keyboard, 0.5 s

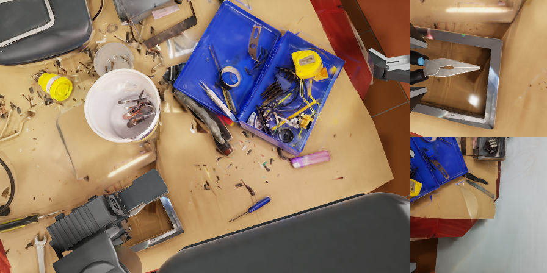R 311 632 283, -39 60 70, 87 0 49, 107. L -175 818 -23, 0 100 -1, 54 -1 -84, 49. Camera 881, 0 98 17, 100 0 0

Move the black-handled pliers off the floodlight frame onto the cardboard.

L> a27 r1 w25 e1 x44
